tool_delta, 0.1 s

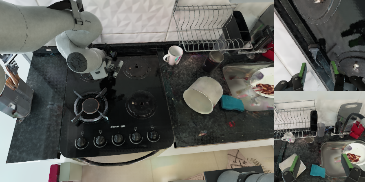R 585 333 326, -9 56 83, 100 2 9, 85. L -121 700 579, 17 71 68, -42 68 -60, 51. Camera 776, 4 88 47, 100 -5 0

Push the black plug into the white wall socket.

L502493517502501502501
